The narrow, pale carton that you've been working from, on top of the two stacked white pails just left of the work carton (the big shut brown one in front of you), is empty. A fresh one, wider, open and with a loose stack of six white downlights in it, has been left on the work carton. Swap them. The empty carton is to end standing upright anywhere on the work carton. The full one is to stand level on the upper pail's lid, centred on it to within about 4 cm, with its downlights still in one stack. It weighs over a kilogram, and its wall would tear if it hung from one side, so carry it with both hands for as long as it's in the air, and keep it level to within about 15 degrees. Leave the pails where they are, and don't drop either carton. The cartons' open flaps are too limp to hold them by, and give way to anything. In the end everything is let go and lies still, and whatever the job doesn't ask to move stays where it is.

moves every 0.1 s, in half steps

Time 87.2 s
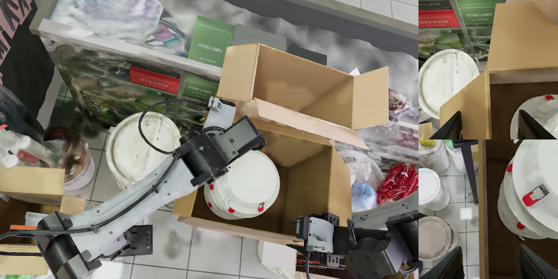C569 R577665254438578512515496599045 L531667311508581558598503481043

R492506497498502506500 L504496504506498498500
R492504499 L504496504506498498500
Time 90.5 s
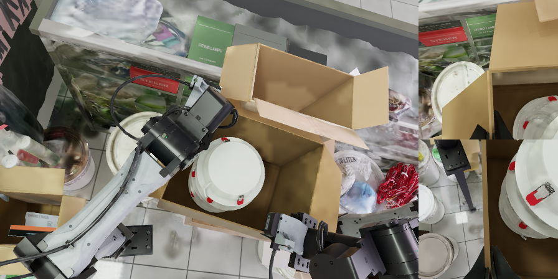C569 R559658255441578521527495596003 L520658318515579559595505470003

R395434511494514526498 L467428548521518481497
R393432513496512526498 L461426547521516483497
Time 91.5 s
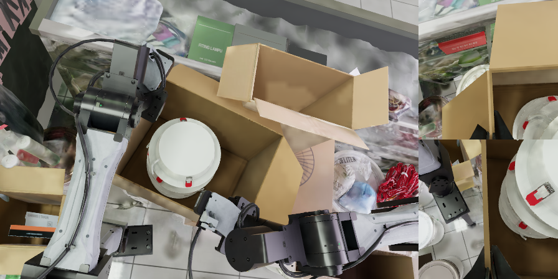C569 R525654263444578528539495592003 L494654331521580556591505458003

R404428528500502526498 L443440546521510487497
R404428530500500526498 L439444546521510489497
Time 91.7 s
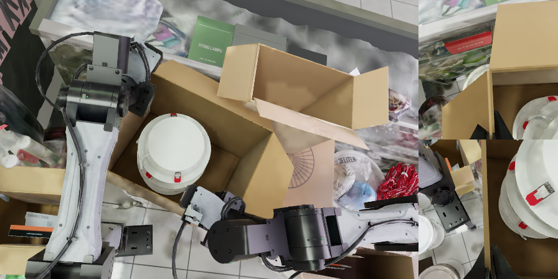C569 R518653266444578528540496591003 L489653333522580556590505457003

R412430530500500526498 L443446544521508489497
R414436532500496528498 L439452544523506490497
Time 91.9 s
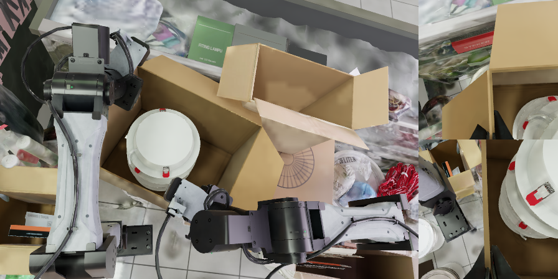C569 R512653268444578528540496592003 L483654336522580556590505457003

R415438534502494528498 L437454544523504492497
R422436533502494528498 L441454542523504492497
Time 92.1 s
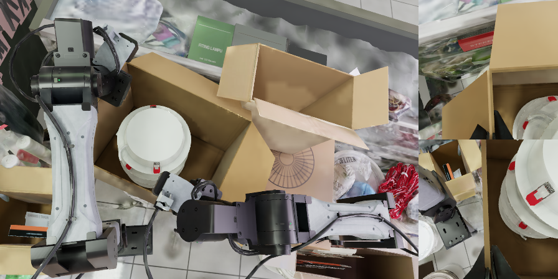C569 R507654271444578527539496592003 L476655338521580556591505459003

R421440537504494528498 L439458546523502492497
R425444539504492528498 L439464546523500492497
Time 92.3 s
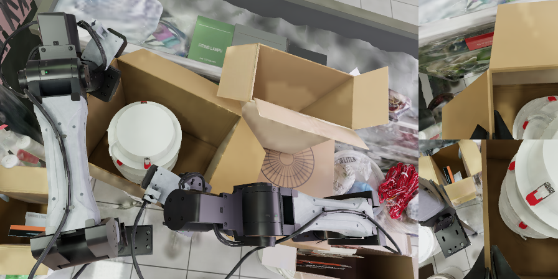C569 R504655273444578526538497592003 L472655340521581556591505459003

R431446537504490528498 L443466544525500492497
R433454542506488528498 L441472548525498492497
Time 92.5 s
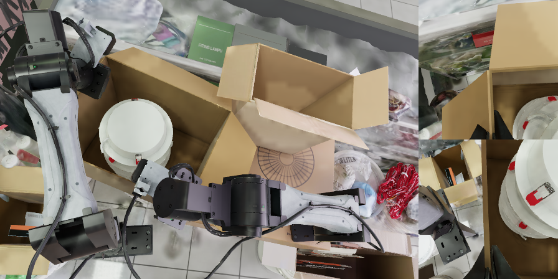C569 R498657276443578524536498593003 L465658342519581555592505462003

R437460548506488528498 L440478552527496492497
R441462546506488528498 L446478550527496492497
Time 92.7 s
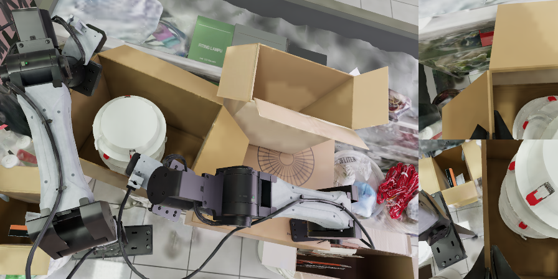C569 R496659280442578522533498595003 L460660345517581556593505465003

R445474548508486529498 L450492553527496492497
R449486549506484528498 L452506553526494494497
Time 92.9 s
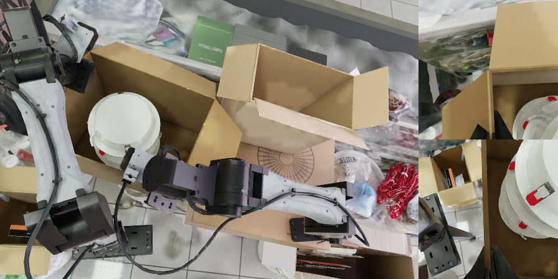C569 R493663283441578521530497595003 L456663347515581557594505468003

R453486545506484528498 L458510551526496494497
R465486544506482528498 L469512550524494494497
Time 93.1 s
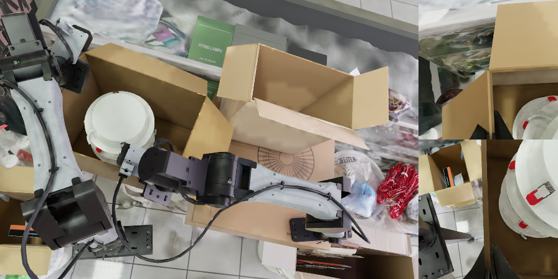C569 R491669287441578519527497596003 L452669350513581558595506470003

R475486542506482528498 L477510547526492494497
R481480539506482528498 L483506543527492492497
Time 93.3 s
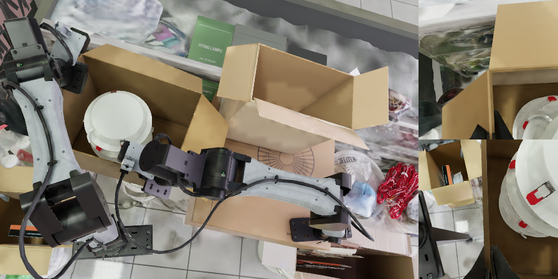C569 R491675290440578517524497597003 L450675352511580558596506473003

R485482537506482528498 L489510543527492492497
R485486539506484530498 L493512548527494492497
